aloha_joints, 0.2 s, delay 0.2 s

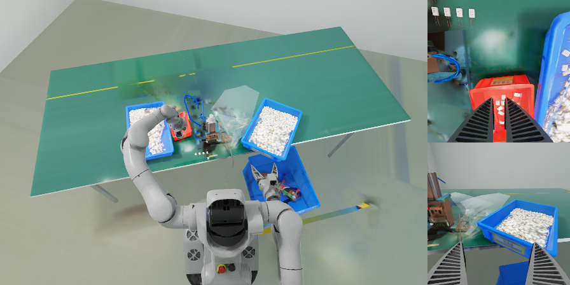R joints -129 2 8 -163 4 -16 6, 332 -256 172, 92 1 -38, 2 -100 2, 119. L joints -62 34 141 -76 18 -31 -32, 651 226 97, 32 -4 -95, -16 98 -9, 19. Camera -187 48 1417, 48 -2 -87, -5 -100 -1
[-1.084, 0.590, 2.456, -1.328, 0.306, -0.535, -0.563, 0.16, -2.247, 0.041, 0.142, -2.844, 0.070, -0.285, 0.111, 0.99]

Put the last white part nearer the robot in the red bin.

[-1.226, 0.659, 2.482, -1.723, 0.167, -0.415, -0.757, 0.17, -2.247, 0.041, 0.142, -2.844, 0.070, -0.285, 0.111, 0.99]
